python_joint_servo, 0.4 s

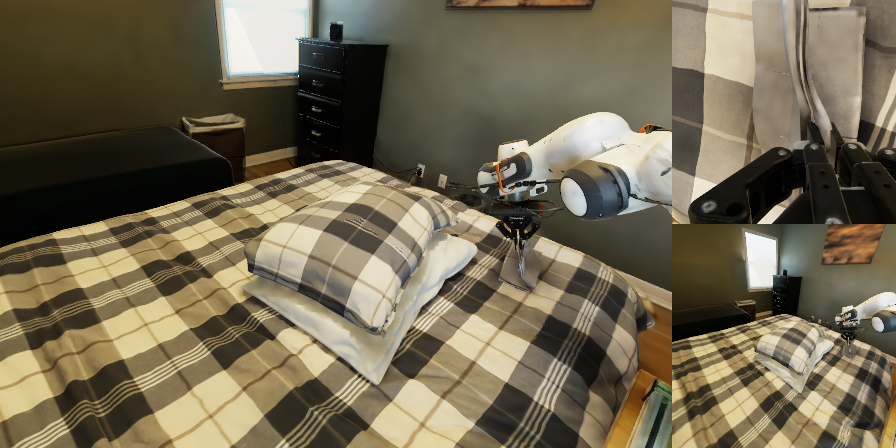R joints -28 71 -26 -56 8 114 30, 537 497 115, 10 -32 -94, -26 91 -34, 9. Camera -544 190 712, 57 64 -51, 77 -64 6
arm.servo_j([-0.485, 1.237, -0.447, -0.977, 0.143, 1.985, 0.530])
arm.gripper.move(0.009)

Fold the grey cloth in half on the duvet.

arm.servo_j([-0.485, 1.232, -0.445, -0.986, 0.144, 1.988, 0.525])
arm.gripper.move(0.000)
